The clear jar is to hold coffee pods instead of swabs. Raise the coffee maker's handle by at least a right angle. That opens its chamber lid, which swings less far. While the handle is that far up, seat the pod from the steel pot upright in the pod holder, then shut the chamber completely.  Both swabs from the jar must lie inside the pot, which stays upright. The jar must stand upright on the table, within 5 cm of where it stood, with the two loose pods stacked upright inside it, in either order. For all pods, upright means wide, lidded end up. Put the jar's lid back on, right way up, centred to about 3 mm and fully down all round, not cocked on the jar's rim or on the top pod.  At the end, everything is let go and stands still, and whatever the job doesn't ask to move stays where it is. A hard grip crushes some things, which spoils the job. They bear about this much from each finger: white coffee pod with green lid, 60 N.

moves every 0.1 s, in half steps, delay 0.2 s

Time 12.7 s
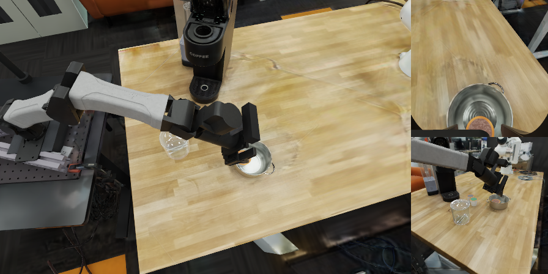C563 R531639306582558499499500400063

R496560504501500510500
R496550504500500508500
R496542504501500507500
R499540504500500506500
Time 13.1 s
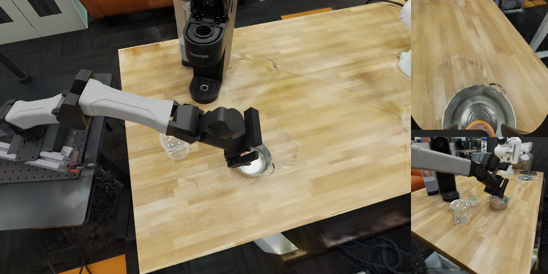C563 R533644306581558499499500400063

R500542506
R501542504
R501534504
R501526504
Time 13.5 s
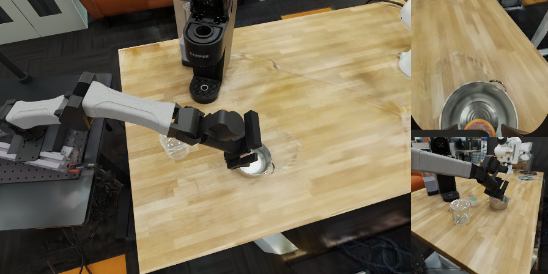C563 R533647306581559499498500400063

R500518506
R499516504
R499516504
R499516504
